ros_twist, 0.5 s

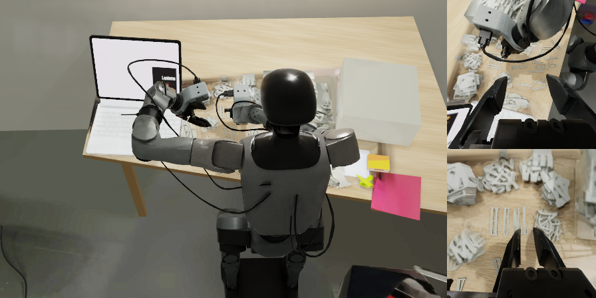R 340 74 17, 61 -1 -79, 0 -100 2, 19. L 246 185 135, 10 -70 -71, -99 -17 2, 60. Camera -601 159 1236, 55 -2 -83, -3 -100 0

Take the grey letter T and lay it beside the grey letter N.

right_twist: {linear: {x: -0.035, y: 0.002, z: 0.112}, angular: {x: 0.00, y: 0.00, z: 0.00}}
right_gripper: {position: 0.060}
left_twist: {linear: {x: 0.000, y: 0.000, z: 0.000}, angular: {x: 0.00, y: 0.00, z: 0.00}}
left_gripper: {position: 0.060}
